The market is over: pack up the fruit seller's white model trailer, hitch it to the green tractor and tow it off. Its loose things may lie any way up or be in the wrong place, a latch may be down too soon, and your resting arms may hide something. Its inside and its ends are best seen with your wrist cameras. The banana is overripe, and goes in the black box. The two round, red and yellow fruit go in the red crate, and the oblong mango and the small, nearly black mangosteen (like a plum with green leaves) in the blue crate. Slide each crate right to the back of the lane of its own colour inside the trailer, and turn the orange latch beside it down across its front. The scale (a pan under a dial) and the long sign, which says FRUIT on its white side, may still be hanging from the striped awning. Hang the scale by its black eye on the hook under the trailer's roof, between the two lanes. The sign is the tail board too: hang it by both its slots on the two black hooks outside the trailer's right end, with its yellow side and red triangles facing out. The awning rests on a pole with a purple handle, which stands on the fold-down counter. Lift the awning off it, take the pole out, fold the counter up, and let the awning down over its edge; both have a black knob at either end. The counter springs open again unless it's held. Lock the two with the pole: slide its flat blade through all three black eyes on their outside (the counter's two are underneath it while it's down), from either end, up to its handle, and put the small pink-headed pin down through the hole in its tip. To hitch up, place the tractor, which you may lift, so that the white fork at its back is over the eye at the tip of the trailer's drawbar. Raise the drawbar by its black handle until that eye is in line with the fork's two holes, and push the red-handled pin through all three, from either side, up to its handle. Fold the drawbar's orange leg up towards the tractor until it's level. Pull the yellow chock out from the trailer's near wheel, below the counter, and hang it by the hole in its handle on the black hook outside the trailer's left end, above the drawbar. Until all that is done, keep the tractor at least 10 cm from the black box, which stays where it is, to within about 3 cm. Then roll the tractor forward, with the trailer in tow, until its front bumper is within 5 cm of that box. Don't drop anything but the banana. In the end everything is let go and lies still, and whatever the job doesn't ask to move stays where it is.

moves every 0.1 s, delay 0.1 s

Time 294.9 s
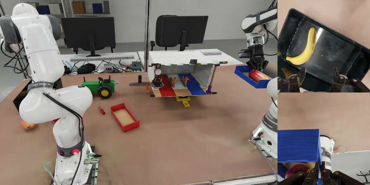C533 R683604461508576436599501513004e687512396 L320637512499600501561501421059e392534422

R451461460502457502496
R452468468501456502496
R454473475501456502496
R456480484500456503496
R460483485498455502495
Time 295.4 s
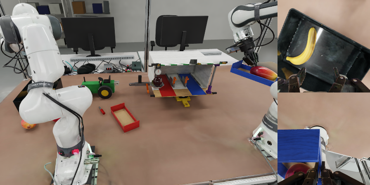C533 R663591450539579452577500563005e689515382 L320637512499600501561501421059e392534422

R465488488496454501495
R468492491496454500495
R467498495497454499495
R464504499498454499495
R460511502498454500495
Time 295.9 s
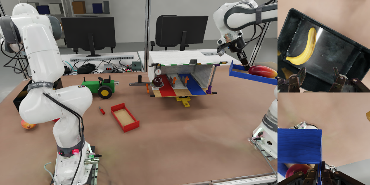C533 R650588446559578479531502595005e692515381 L320637512499600501561501421059e392534422

R455518505499454501495
R453526507499454502495
R452531507499454501495e504497513
R450536505498455501495e503496514
R448540503498455500496
